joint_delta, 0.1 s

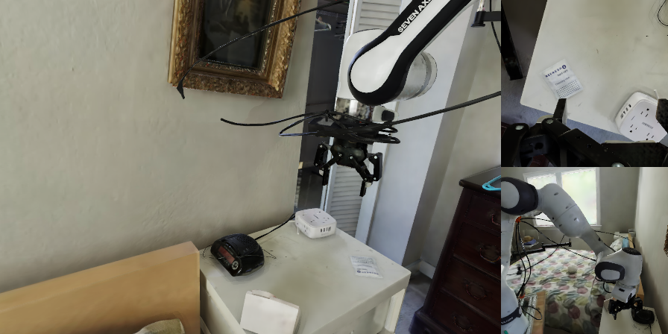R joints 7 21 -21 -125 12 144 77, 542 -140 210, 0 0 -100, 99 -15 0, 89. Camera 431 538 492, 45 -83 -33, -88 -48 3

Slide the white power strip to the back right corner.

R499498500499499500501500
